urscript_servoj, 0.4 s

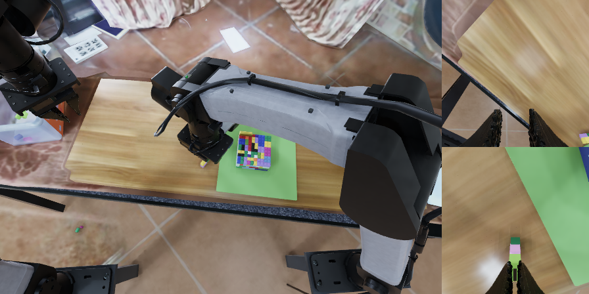R joints 50 124 99 -65 0 87, 266 6 39, -1 0 -100, -62 -79 1, 6. L joints -8 101 94 -84 0 -46, 316 268 161, -1 1 -100, 62 -79 -1, 23. Camera 55 -2 550, 41 -5 -91, -6 -100 3
servoj([0.8645, 2.1665, 1.7315, -1.1417, -0.0054, 1.5216]) # right
rq_move(239) # right
servoj([-0.1408, 1.7628, 1.6471, -1.4607, -0.0027, -0.8107]) # left
rq_move(192) # left

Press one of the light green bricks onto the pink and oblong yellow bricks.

servoj([0.8725, 2.1718, 1.7187, -1.1244, -0.0051, 1.5300]) # right
rq_move(255) # right
rq_move(191) # left
